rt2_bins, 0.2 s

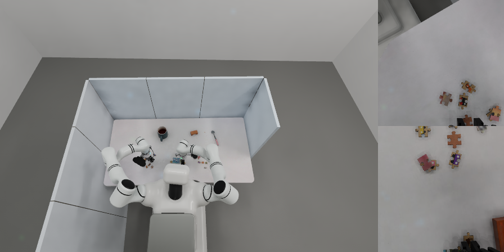R 314 -33 12, 0 0 -100, -100 7 0, 7. L 319 226 37, 0 0 -100, 48 88 0, 19. Camera -163 -49 1430, 50 -2 -87, 0 -100 2

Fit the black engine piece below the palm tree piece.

0 128 128 128 128 128 128 223 129 127 128 128 128 109 182
